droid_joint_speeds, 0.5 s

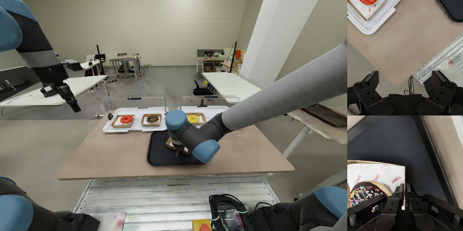R joints -139 -75 129 -151 -106 154, 314 -46 47, 26 -13 -96, -87 40 -29, 4. L joints -205 -117 115 -90 -90 17, 333 397 324, 2 -1 -100, -67 -74 -1, 85. Camera -58 5 551, 81 -2 -59, -3 -100 -1

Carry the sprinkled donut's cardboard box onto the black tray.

[0.00, 0.03, 0.00, -0.03, 0.00, 0.00, 0.96, 0.00, 0.00, 0.00, 0.00, 0.00, 0.00, 0.00]
